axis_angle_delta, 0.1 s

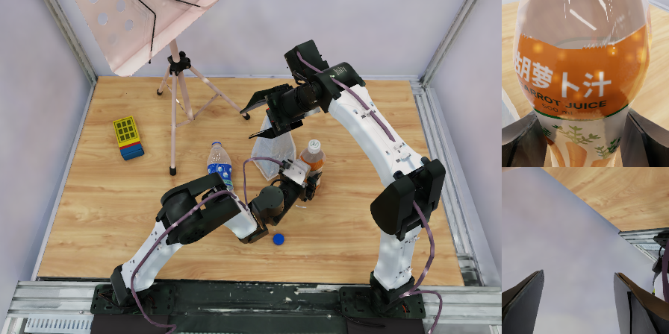R 350 13 281, 19 61 -76, -78 -38 -50, 52. L 333 -145 94, 79 -61 8, -61 -79 4, 49. Camera -164 5 960, 50 1 -86, 1 -100 -1

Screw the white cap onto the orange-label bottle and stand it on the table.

right position: -0.1 -0.1 0.2; rotation: 0.05 -0.96 -0.26 0.4; gripper: 5.2
left position: 0.0 0.1 -0.2; rotation: 0.99 -0.11 -0.10 0.7; gripper: 8.6
